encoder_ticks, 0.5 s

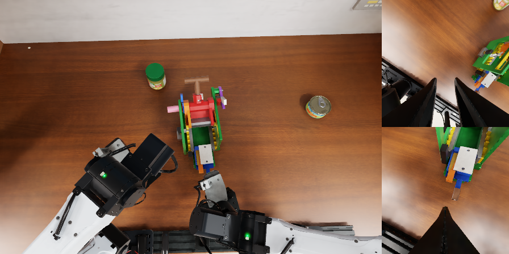R joints 77 71 32 -26 28 50, 133 -17 71, 53 26 -81, 36 -93 -6, 0. L joints -40 65 61 -80 -17 -79, 174 169 183, 27 14 -95, 64 -76 7, 31. Camera 67 31 785, 36 0 -93, -2 -100 -1
2929,2851,2410,1747,2365,2623,0,1597,2782,2746,1141,1857,1150,31

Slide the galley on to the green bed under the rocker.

2897,2869,2385,1778,2358,2566,0,1597,2782,2746,1141,1859,1150,32
